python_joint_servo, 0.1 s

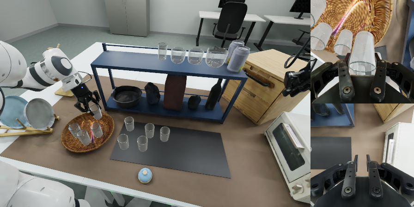R joints 6 -31 -4 -120 -2 103 1, 438 -373 404, 26 2 -97, 5 -100 0, 22. L joints -2 -5 18 -129 -21 105 133, 433 443 138, -14 -46 -87, 96 -28 -1, 52. Camera -36 26 700, 72 13 -68, 19 -98 2
right.servo_j([0.100, -0.536, -0.065, -2.098, -0.032, 1.802, 0.023])
right.gripper.move(0.022)
left.servo_j([-0.040, -0.089, 0.318, -2.246, -0.372, 1.828, 2.320])
left.gripper.move(0.052)

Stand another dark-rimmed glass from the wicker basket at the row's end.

left.servo_j([-0.058, -0.199, 0.262, -2.237, -0.406, 1.837, 2.055])
left.gripper.move(0.012)
